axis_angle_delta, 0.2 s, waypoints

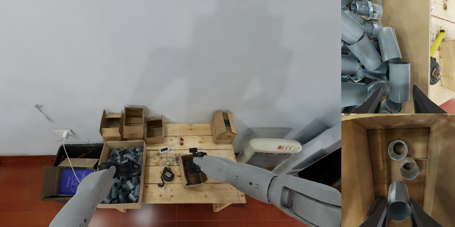R 486 -77 102, 13 8 -99, 13 -99 -6, 26. L 492 253 113, 35 -53 -78, 2 -82 57, 37. Base. Camera 159 60 1084, 60 -1 -80, 0 -100 1

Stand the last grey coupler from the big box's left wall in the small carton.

right position: -0.2 -0.1 -2.5; rotation: -0.85 0.49 -0.17 0.5; gripper: 1.8
left position: 0.3 -0.4 -0.5; rotation: -0.50 0.54 0.67 0.2; gripper: 3.7
base: 0.0 0.0 0.0
